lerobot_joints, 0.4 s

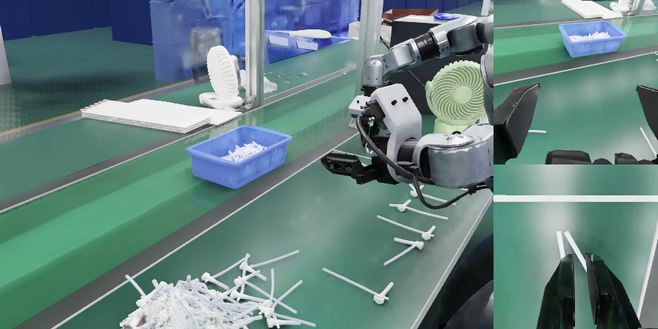R joints -84 -49 83 24 22 21 62, 317 -145 17, -3 18 -98, 100 3 -2, 9. L joints 11 18 78 -40 -22 50 -83, 157 285 163, 90 -35 -26, -35 -94 4, 82. Camera -124 890 420, 56 -73 -39, -79 -61 0
{"right_j1.pos": -83.9, "right_j2.pos": -49.0, "right_j3.pos": 83.0, "right_j4.pos": 24.2, "right_j5.pos": 22.0, "right_j6.pos": 21.4, "right_j7.pos": 62.2, "right_grip.pos": 10, "left_j1.pos": 10.7, "left_j2.pos": 18.1, "left_j3.pos": 78.2, "left_j4.pos": -40.2, "left_j5.pos": -22.0, "left_j6.pos": 50.1, "left_j7.pos": -83.3, "left_grip.pos": 100}

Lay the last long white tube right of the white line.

{"right_j1.pos": -86.0, "right_j2.pos": -50.7, "right_j3.pos": 83.3, "right_j4.pos": 19.2, "right_j5.pos": 21.1, "right_j6.pos": 22.7, "right_j7.pos": 63.3, "right_grip.pos": 28, "left_j1.pos": 10.7, "left_j2.pos": 18.1, "left_j3.pos": 78.2, "left_j4.pos": -40.2, "left_j5.pos": -22.0, "left_j6.pos": 50.1, "left_j7.pos": -83.3, "left_grip.pos": 100}
